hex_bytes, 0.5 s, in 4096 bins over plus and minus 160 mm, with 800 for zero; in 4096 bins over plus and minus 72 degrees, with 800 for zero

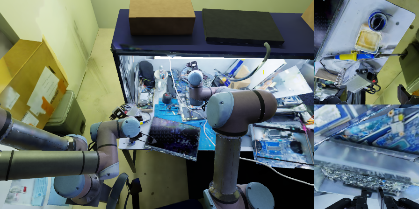R 296 883 817, 27 65 71, -93 1 36, 22. L -148 870 448, -19 82 54, -94 0 -33, 87. Camera 992, 2 84 54, 100 -2 0

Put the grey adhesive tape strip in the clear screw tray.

7ED8037AC800800800C0B800800800800800800009
